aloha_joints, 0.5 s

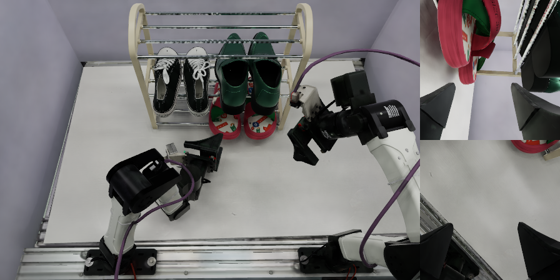R joints 14 73 83 -72 -22 -32, 245 -197 255, 34 47 -82, 79 -61 -3, 87. L joints -48 116 26 85 -33 -93, 336 23 101, 96 -27 -7, 7 0 100, 72. Camera -144 44 952, 50 0 -87, -1 -100 -1
[-0.840, 2.025, 0.459, 1.486, -0.569, -1.632, 0.82, 0.237, 1.278, 1.456, -1.248, -0.385, -0.563, 0.99]

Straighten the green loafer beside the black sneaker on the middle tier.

[-0.840, 2.032, 0.459, 1.486, -0.569, -1.632, 0.83, 0.268, 1.253, 1.425, -1.167, -0.287, -0.470, 0.91]
